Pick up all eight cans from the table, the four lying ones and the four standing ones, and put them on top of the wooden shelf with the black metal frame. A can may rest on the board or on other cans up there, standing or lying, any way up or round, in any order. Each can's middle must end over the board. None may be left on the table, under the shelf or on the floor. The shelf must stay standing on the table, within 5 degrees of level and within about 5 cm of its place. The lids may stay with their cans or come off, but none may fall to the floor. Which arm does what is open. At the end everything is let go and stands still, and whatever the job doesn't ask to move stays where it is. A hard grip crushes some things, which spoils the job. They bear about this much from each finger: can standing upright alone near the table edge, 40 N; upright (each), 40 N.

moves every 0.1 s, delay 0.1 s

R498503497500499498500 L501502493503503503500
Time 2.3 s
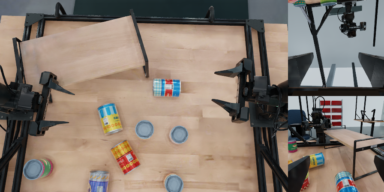C576 R551657296402499518518500598080 L447662281599505484517490598080

R496505494500499497500 L503504487506505505500
R491512488499497492500 L505508474514511511500
R487518485499496489500 L507512464520516516500
R486520482499495488500 L509513459522519518500
R486521481499495488500 L510514458522520518500
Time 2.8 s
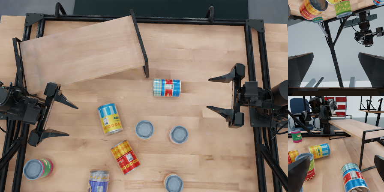C576 R547663291402511513513499599080 L448666269592527470537474589080

R487520479499495489500 L511515458523520519500
R488520478499496490500 L511515458523520519500
R491521477499496491500 L513515459523520519500
R492521477499497492500 L514513459523520519500
R494523477500497492500 L514514460523520519500
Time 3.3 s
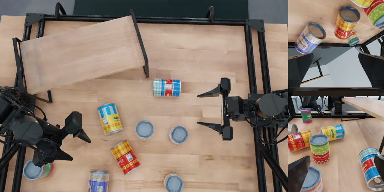C576 R541673280404529505505499600080 L453674248562569462575463555080

R494523477500498493500 L514514461523520518500
R496523478500498494500 L512517462524520518500
R497522479499499495500 L510520463524520518500
R498522481499499495500 L506524466523520518500
R498521482500499496500 L505527469523519517500
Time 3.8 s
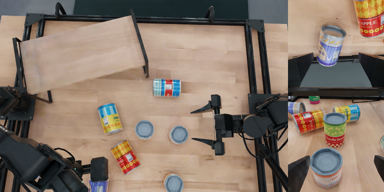C576 R539686269409541501501499600080 L458683229524595481597478511080

R498515486 L502521478517514513500
R499510490500500499500 L501515486511509508500
R499505497 L502506494504503503500
L501502498
hold
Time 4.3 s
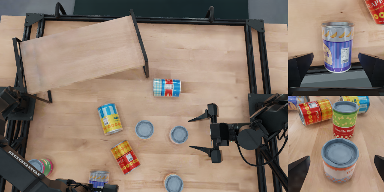C576 R538691264410544501501499600080 L459691221506600499599494490080

hold
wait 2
R493509498 L503513499
R486519497499499501500 L505526498
R481524498 L505534498
R479526500 L504533498
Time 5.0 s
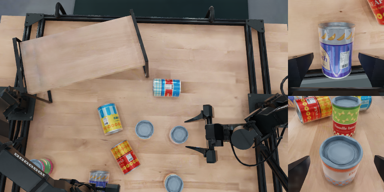C576 R535697263410544500500499600080 L460698221507600499599493490080

R484520500 L502524499
R490513500 L502515500
R496506500501500499475 L501506499499500500482
R499502500500500500475 L500502500499500500482
R500500500500500500478 L500500500500500500482
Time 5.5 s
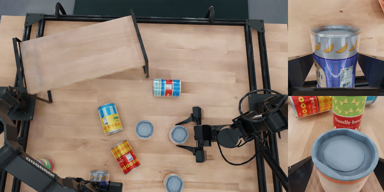C576 R529704263410544500500500600066 L461706221507600499599493490070

R500500500500500500488 L500500500500500500489
R500489501500500500488 L500489500500500500489
R500478500500500500488 L500478500500500500489
R501471500 L501469500
R500467500 L500466501
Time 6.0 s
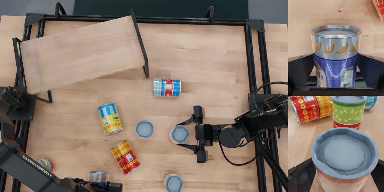C576 R529698263410544500500500600061 L461701221507600499599493490067

R500479501 L500479500
R500493501 L500493500
hold
hold
hold
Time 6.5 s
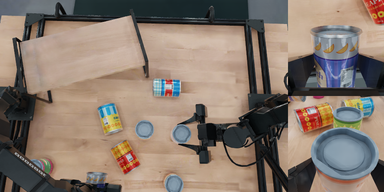C576 R529692263410544500500500600061 L461694221507600499599493490067

R495495506 L499495507
R488489513501501500490 L499490515500499499490
R474478527502502499490 L497481534500497498490
R464471537503503498490 L495475548500496497490
R457465543503503498490 L493471554500495497490
R456465542502502498490 L491468554501495497490
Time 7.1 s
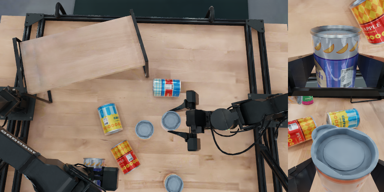C576 R518683275411546504504497600061 L460686235509600498599491495067

R455465543502503498490 L488466553501495497490
R455467543502502498490 L486466553501495497490
R455469545501502500490 L484468554500494497490
R455473548 L483470554500494498490
R455479550500501501490 L482474556500494498490
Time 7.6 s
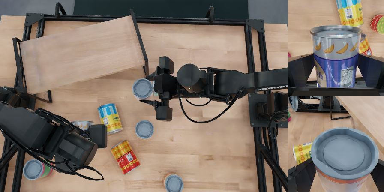C576 R495667298413548509508495600061 L454669262515599500599485504067

R455482551 L481478557501494498490
R456488553500501502490 L480484558501494499490
R457490553499500503490 L480489559501493499490
R458493554498500503490 L480496559501494499490
R459495554498500503490 L481501558501495499490
